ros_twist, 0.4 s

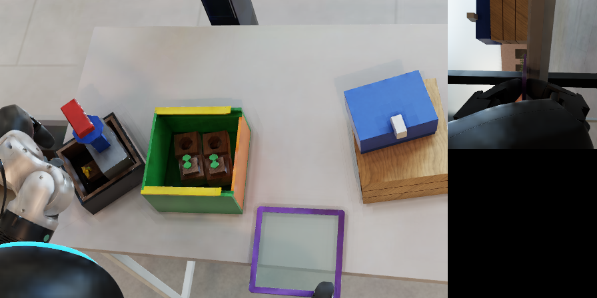R 189 -113 4, 100 -5 4, 4 -1 -100, 2, tips -19 86 124, -18 93 120, -51 43 53. L 326 261 106, 15 -22 -96, 79 62 -2, 27, tips 20 64 126, 15 92 124, 47 33 51. Camera 1 -199 854, 40 25 -88, 12 -97 -23

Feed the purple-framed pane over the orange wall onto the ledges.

right_twist: {linear: {x: 0.011, y: -0.003, z: 0.057}, angular: {x: 0.00, y: -0.26, z: 0.00}}
right_gripper: {position: 0.000}
right_thumb: {thumb_x: 0.000, thumb_y: 0.000, thumb_z: 0.000}
right_index: {index_x: 0.000, index_y: 0.000, index_z: 0.000}
right_middle: {middle_x: 0.000, middle_y: 0.000, middle_z: 0.000}
left_twist: {linear: {x: 0.000, y: 0.000, z: 0.000}, angular: {x: 0.00, y: 0.00, z: 0.00}}
left_gripper: {position: 0.032}
left_thumb: {thumb_x: 0.000, thumb_y: 0.000, thumb_z: 0.000}
left_index: {index_x: 0.000, index_y: 0.000, index_z: 0.000}
left_middle: {middle_x: 0.000, middle_y: 0.000, middle_z: 0.000}
